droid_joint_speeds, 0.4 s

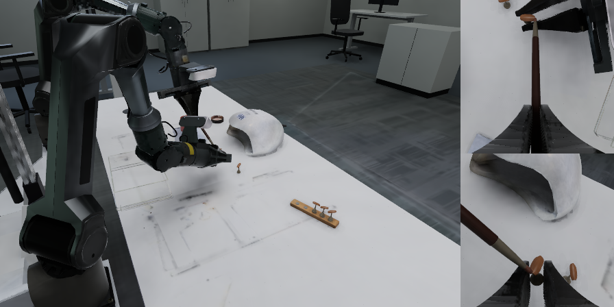R joints 45 115 -36 24 -50 -22, 360 -46 57, 82 36 -45, 48 -85 20, 9. L joints -29 105 -81 -18 58 53, 332 53 147, 7 -29 -95, -97 -25 0, 6. Camera 58 -661 458, 42 76 -50, 88 -48 0

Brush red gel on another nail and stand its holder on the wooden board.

[0.00, 0.00, 0.00, 0.00, 0.00, 0.00, 1.00, 0.03, -0.03, 0.01, 0.00, 0.03, 0.03, 1.00]
